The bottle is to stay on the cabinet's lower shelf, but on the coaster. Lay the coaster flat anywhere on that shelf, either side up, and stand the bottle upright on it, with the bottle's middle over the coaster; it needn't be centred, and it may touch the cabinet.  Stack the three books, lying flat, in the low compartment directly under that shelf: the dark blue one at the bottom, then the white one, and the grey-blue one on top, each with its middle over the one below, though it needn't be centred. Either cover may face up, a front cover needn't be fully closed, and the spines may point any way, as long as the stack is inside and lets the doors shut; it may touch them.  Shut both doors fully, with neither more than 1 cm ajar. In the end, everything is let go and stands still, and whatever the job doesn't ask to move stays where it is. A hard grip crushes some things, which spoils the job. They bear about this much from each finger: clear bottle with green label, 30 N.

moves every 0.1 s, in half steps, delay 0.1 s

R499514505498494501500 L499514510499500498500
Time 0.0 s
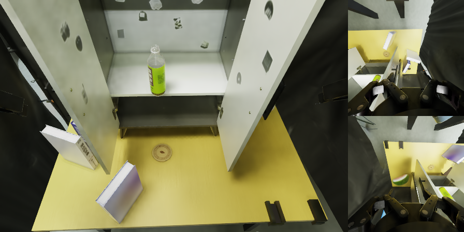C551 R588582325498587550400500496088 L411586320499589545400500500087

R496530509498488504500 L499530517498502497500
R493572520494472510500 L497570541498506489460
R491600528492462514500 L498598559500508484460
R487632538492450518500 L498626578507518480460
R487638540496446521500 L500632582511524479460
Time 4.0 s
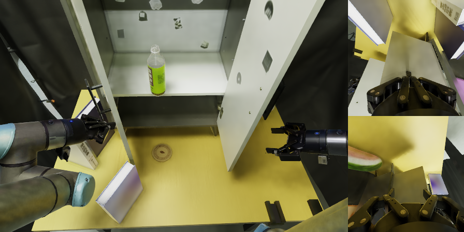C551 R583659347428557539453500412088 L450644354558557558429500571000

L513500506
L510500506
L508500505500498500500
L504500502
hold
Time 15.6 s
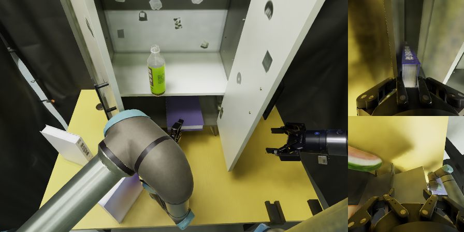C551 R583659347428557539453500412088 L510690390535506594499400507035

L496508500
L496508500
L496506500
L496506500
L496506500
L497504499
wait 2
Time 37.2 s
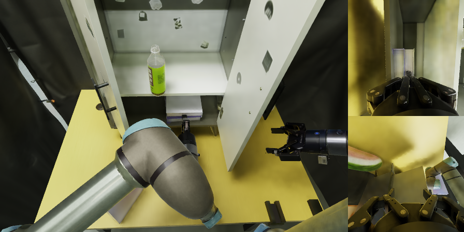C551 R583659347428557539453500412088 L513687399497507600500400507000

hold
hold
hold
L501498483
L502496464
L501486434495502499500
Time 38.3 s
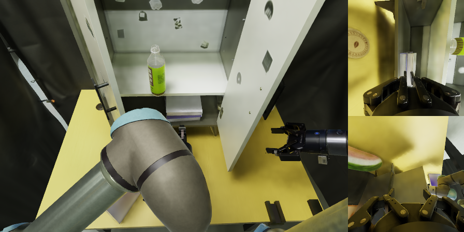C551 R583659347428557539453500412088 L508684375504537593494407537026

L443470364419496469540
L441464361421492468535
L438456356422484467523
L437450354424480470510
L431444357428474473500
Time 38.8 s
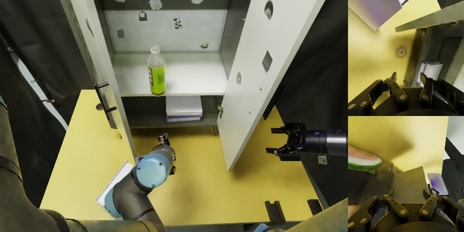C551 R583659347428557539453500412088 L494676343513583554471451582075

L429442361432472475500
L421444386440462482500
L413448408449456488500
L393462440459442501500
L378472456463436508500
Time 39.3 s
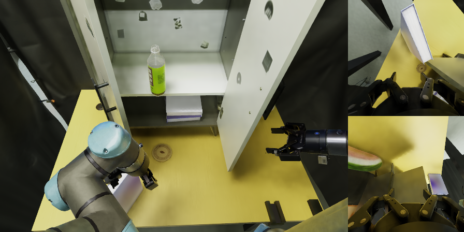C551 R583659347428557539453500412088 L475665318514598515441496580075

L381484475470438516500
L394486482477446516500
L427492490487462513500
L449494493492474510500
L479496496498490504500
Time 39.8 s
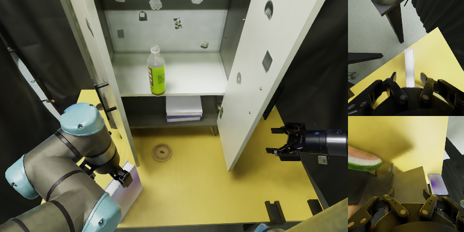C551 R583659347428557539453500412088 L453662313500600501415500552075

L492496498
L500498500
hold
hold
L500510500
L501522502
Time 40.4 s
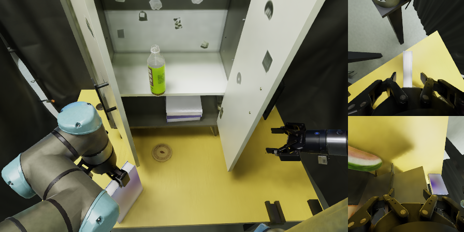C551 R583659347428557539453500412088 L452662313499600501414499551075

L501546502
L499564503
L498572501
L498568501
L499550498500500500460
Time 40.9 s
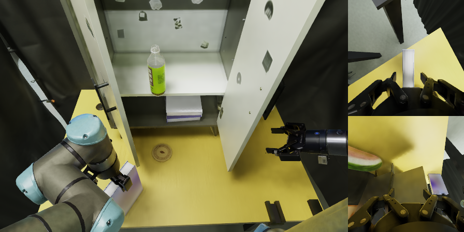C551 R583659347428557539453500412088 L452675314500600501414499551075

L499534498498500501460
L500512500500500500460
L500504500500498500460
L501496502500500500460
L500496500500500500465
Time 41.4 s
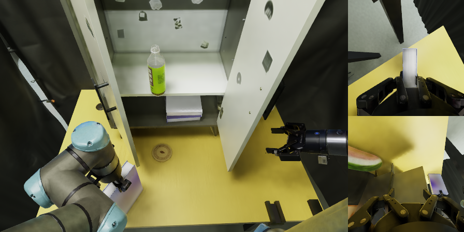C551 R583659347428557539453500412088 L452679313499600501414499550033

L500488500500500500467
L501482502500500500467
L501470502500500500467
L502464503
L501466502
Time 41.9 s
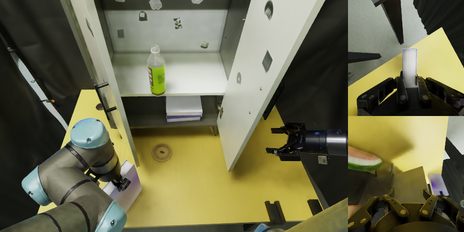C551 R583659347428557539453500412088 L452675313499600500414499551033

L501476502
L501488502
L502494503
hold
hold
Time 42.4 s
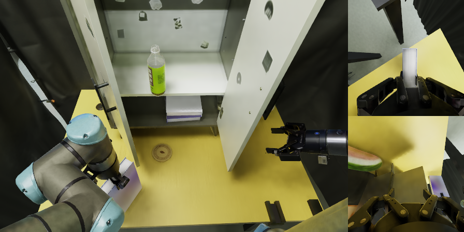C551 R583659347428557539453500412088 L452672313499600500414499551033

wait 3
L500492500
L500484500
L506484494499508498490
L514488489497518499490
L536492486499538498490
L551492488503550498490
L573494498512560497490
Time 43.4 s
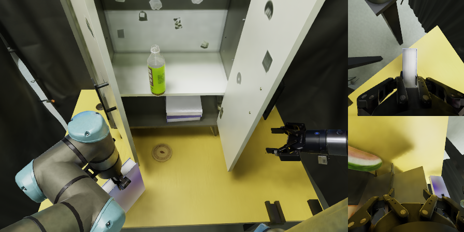C551 R583659347428557539453500412088 L457669312500600500425500567033

L586498507521564499490
L596500517529564502490
L597502522532564502490
L596500529537560504490
L597498533543558505490
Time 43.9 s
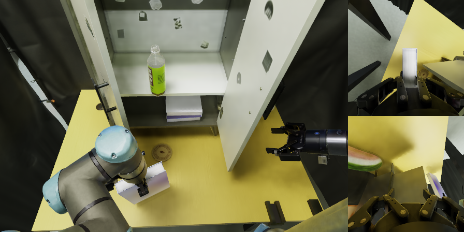C551 R583659347428557539453500412088 L478668316505598521466482592033

L590492542548548506490
L582488549552540506490
L571478560561526508490
L563472567565518508490
L552462569569506510490
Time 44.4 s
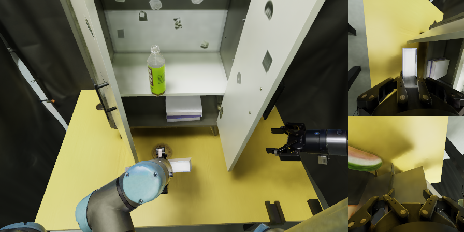C551 R583659347428557539453500412088 L497664328511580560494441580033

L545456568569502510490
L538452564567496511490
L532452562563494512490
L526464556552490509490
L522476552543490509490
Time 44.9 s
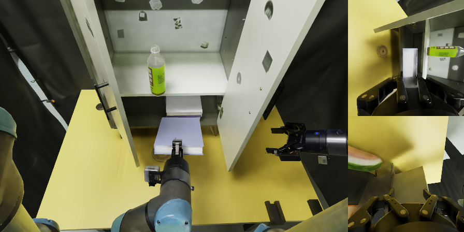C551 R583659347428557539453500412088 L506654343504541591499409541033

L523504563531490505490
L527522577524490505490
L529542604520494502490
L527548621521496504490
L520554623520500502490
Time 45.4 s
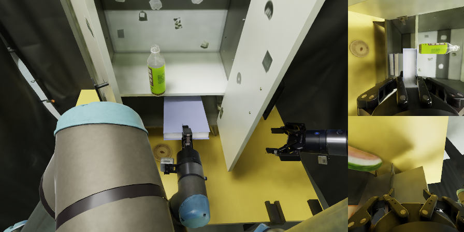C551 R583659347428557539453500412088 L512658363497521598500402521033

L514554615517502501490
L504550600516502500490
L497548590514500501490
L494542576513500502490
L494538569510500501490
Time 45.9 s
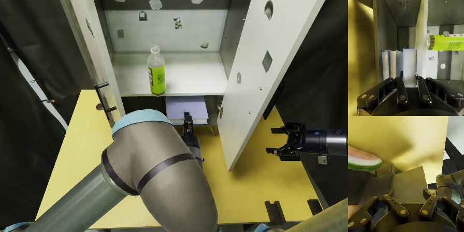C551 R583659347428557539453500412088 L514669386498508600500400508033

L499530557507500500490
L498526548
L501522532503500501490
L498520524
L499514510
